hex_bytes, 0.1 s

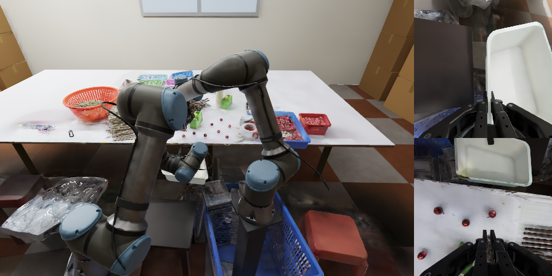R -142 727 1177, 0 100 0, -99 0 -12, 10. L -126 889 892, -31 89 32, 14 -29 95, 7. Camera 782, 0 57 82, 100 0 0

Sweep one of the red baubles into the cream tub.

7FC82681E800800800E1E7B98B67E7800800800FF5
